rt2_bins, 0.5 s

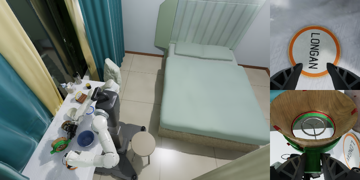R 343 276 130, -7 100 6, -7 5 -100, 24. L 230 436 85, 33 -9 -94, -26 -97 0, 43. Camera -374 658 1519, 10 -62 -78, -99 -16 0

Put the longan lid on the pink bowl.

0 131 125 131 138 141 128 255 128 128 128 128 128 128 119
